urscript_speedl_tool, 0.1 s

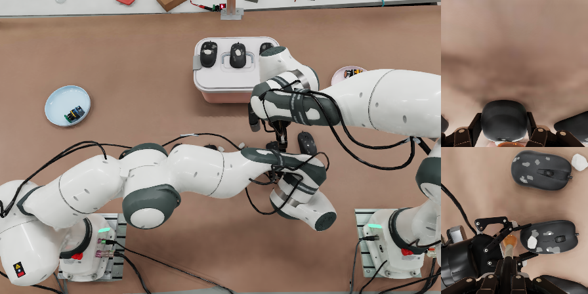R 185 923 310, 18 86 -48, 2 49 87, 14. L 194 1034 294, -18 71 68, -96 2 -28, 60. Camera 1053, -3 95 32, 100 3 0

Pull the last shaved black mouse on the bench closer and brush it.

speedl(in_tool([0.004, 0.007, 0.000, 0.00, 0.00, 0.00]), a=5) # right
rq_move(254) # right
speedl(in_tool([0.000, 0.000, 0.000, -0.01, -0.05, 0.01]), a=5) # left
rq_move(198) # left
